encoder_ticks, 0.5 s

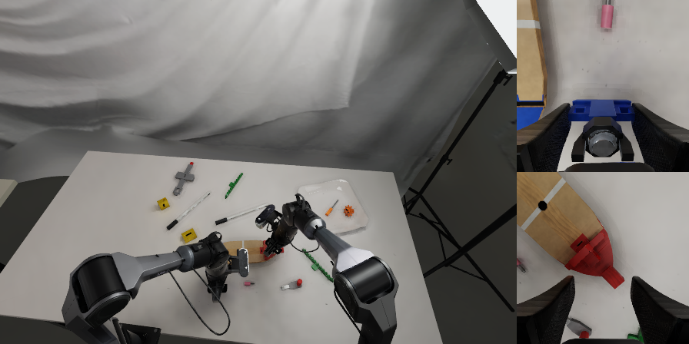R joints 29 110 -76 9 56 -31, 324 -88 81, 4 15 -99, 82 -57 -6, 55. L joints -47 102 -56 -1 51 33, 202 83 51, 0 1 -100, -99 -16 -1, 60. Camera -70 -37 919, 64 3 -77, 9 -100 3
2375,3300,1178,2148,2680,1692,55,1509,3206,1410,2040,2625,2421,60

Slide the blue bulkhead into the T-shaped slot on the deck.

2299,3314,1204,2243,2680,1305,56,1504,3206,1398,2038,2639,2419,48
